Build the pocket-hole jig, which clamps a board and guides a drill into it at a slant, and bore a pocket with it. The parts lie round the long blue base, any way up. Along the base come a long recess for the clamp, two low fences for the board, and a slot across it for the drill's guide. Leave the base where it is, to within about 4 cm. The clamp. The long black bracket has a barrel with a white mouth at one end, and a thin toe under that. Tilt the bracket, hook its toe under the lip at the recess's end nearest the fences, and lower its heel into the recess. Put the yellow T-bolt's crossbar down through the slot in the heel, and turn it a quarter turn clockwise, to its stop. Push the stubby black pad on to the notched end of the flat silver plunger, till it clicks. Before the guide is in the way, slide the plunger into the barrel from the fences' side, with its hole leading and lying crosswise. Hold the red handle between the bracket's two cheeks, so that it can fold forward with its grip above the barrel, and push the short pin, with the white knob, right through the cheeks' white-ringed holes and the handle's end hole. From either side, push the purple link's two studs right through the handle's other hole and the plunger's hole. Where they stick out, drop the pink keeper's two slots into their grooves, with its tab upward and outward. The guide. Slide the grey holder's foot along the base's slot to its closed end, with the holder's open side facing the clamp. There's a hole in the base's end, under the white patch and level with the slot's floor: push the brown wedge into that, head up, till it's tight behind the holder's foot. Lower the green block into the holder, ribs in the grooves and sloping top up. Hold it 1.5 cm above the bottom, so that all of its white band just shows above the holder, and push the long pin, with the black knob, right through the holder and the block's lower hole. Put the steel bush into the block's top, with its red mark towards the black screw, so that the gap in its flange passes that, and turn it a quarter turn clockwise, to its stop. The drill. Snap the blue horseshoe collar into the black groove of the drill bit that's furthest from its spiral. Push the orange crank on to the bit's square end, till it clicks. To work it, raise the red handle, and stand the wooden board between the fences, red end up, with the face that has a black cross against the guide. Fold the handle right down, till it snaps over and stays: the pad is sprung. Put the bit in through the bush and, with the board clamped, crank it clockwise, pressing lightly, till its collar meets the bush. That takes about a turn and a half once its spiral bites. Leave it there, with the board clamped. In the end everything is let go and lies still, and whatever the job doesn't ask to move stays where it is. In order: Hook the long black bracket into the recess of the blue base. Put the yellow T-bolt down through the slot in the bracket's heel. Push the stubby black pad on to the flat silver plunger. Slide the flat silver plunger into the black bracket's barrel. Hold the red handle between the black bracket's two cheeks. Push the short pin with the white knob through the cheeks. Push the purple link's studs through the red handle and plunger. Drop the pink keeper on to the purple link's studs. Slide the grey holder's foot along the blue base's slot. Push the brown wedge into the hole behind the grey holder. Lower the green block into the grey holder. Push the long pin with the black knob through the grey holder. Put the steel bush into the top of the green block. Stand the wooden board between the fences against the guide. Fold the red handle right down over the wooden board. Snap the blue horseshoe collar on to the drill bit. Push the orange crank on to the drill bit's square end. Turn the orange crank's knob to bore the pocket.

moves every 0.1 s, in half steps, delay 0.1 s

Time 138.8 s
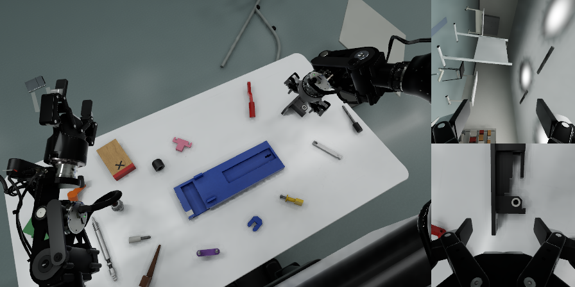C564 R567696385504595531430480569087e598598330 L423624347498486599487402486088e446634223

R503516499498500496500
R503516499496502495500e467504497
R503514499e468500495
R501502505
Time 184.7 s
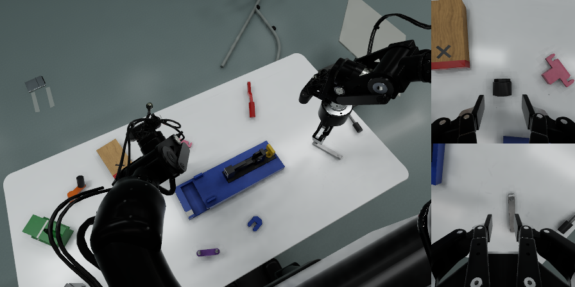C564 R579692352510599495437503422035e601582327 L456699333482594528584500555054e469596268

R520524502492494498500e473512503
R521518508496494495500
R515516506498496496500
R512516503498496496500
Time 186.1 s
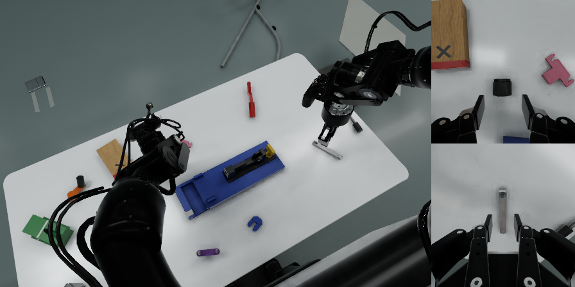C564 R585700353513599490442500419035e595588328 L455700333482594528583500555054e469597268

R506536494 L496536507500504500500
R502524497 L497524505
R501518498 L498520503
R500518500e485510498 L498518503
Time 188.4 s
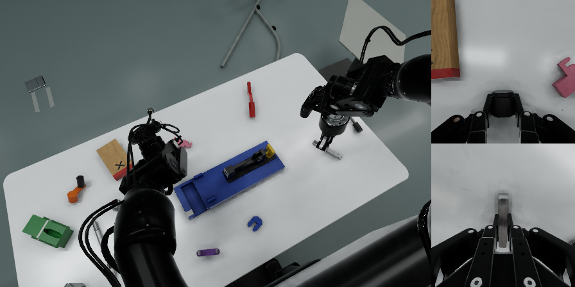C564 R586710352514598489442499419014e593594329 L453710336482594528584500554032e471608268

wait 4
R500470500 L500486500
R500440500 L500470500
R501454505 L498468503
R502484504 L497474505
R505498499 L499482502
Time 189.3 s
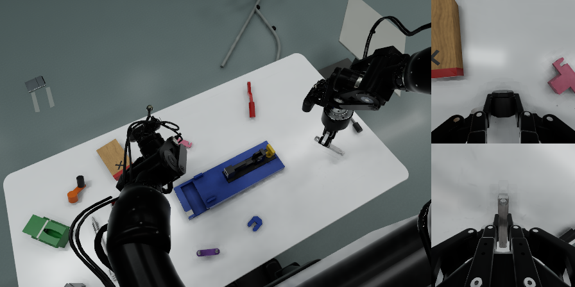C564 R586703352513599489442499418014e594589328 L454706336482594528585500553032e469605268

R504498500 L498480503
R504498500 L496480502
R504498500 L498486503
Re489496498 L499494502
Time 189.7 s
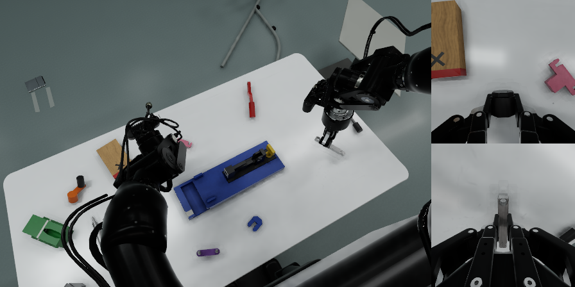C564 R586703352514598489442499418014e593589328 L454703336482594528585500553032e469603268

Re488498497
L499496502
L498496503
L498496503
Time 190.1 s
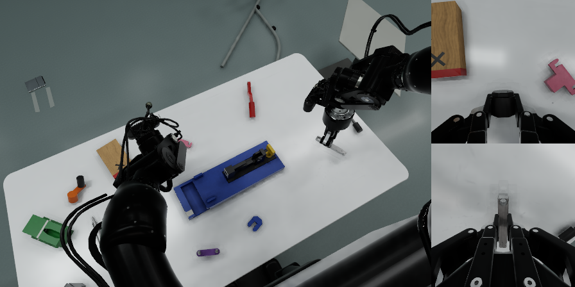C564 R587703352514598489442499418014e592589328 L454703336482594528585500553032e469602268

hold
hold
hold
hold
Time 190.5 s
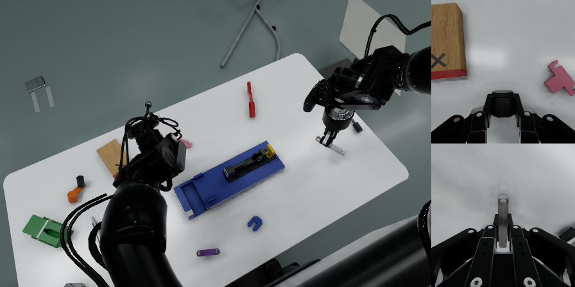C564 R586703352514598489442499419014e593587327 L454702336482594528584500554032e468600267

hold
R478472494499514506490 L504454500508502498490
R457446486500528512490 L512408500516506496490
R454450491502528513490 L510396503524508495490
R462466489500524512490 L512414503522506494490
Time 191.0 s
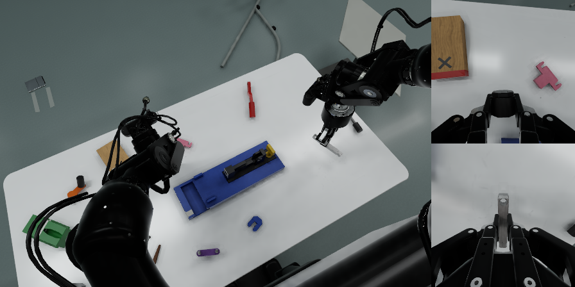C564 R580695350506599487431495428014e594583326 L456689336485591538586493550032e464590264

R467472490499522509490 L514426496519506495490
R480482495500512504490 L509450501513504498490
R480484495499512506490 L508452498514504496490
R471480490498520508490e490480489 L514440499519508495490
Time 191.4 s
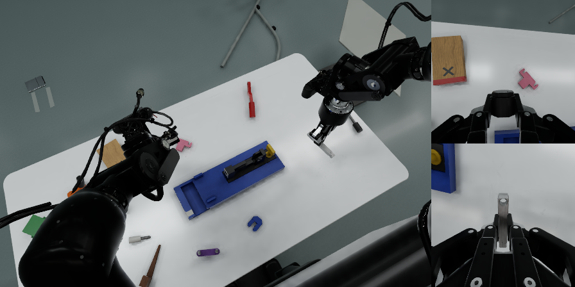C564 R574691348498599486423490437014e594578325 L458678336490587548587485546032e459579257

R466474491499524509490e488476488 L513424501525508494490
R483486497500512504490 L509454501515504495490
R482486494497512505490 L510454499514504496490
R470480492495522509490 L518440497521508496490
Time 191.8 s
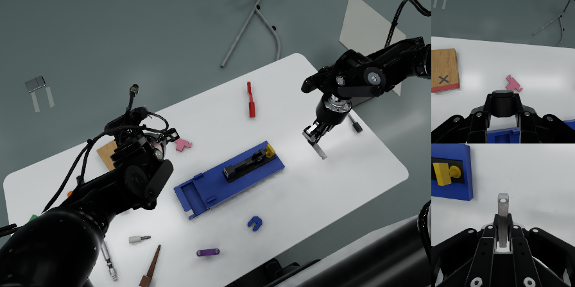C564 R568688346491598485416484448014e593575323 L460666336495580559589477540032e454573249

R469478493498522508490 L517432499525508494490e469484447
R470476492496522507490 L515434498525508494490e467492446
R465474489495526509490 L518432497527508493490
R470480492495520509490 L516442496523506493490
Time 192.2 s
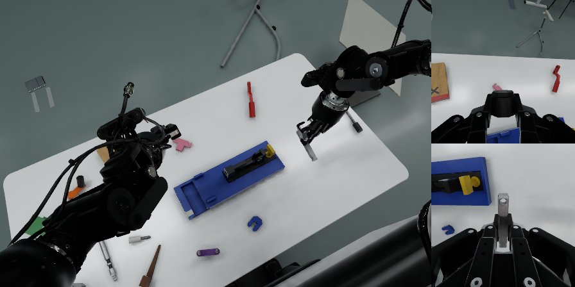C564 R560682343481597484409476466014e593572322 L464652336502568573590467529032e450570240

R468480491495520509490 L516440496523508493490
R462474489492526509490 L520432498527510493490
R472478493494520506490 L515448498522506494490
R473480491491520507490 L516450496525508494490
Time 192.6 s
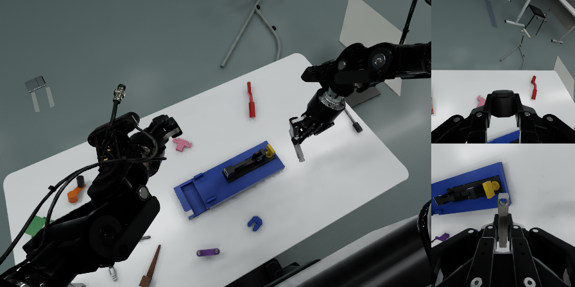C564 R553678342472594483407469481014e593569320 L468640336509555583589459518032e446569232

R462474486489528510490 L523438497530510492490
R473480491493518508490 L512458495520506493490
R475480492491518507490 L516460496520508493490
R462474489485528510490 L524446495530510492490
